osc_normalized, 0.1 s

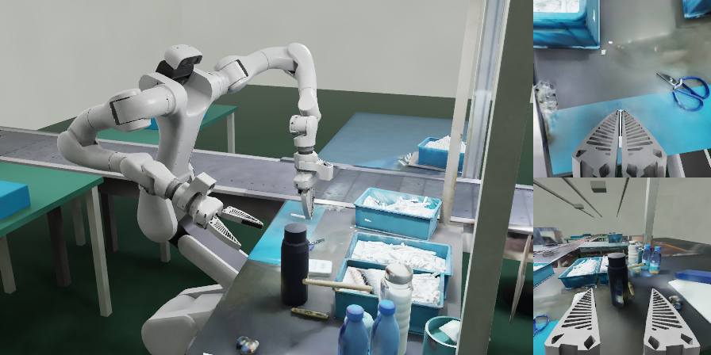R 214 -248 177, 93 3 -37, 1 -100 -4, 119. L 193 243 36, 8 0 -100, -1 -100 0, 3. Base. Camera 849 -1391 824, -42 84 -34, 89 45 0

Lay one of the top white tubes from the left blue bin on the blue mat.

[0.000, 0.000, 0.000, 0.000, 0.000, 0.000, -0.98, -0.015, -0.004, -0.022, -0.004, 0.007, 0.001, 1.00, 0.000, 0.000, 0.000]
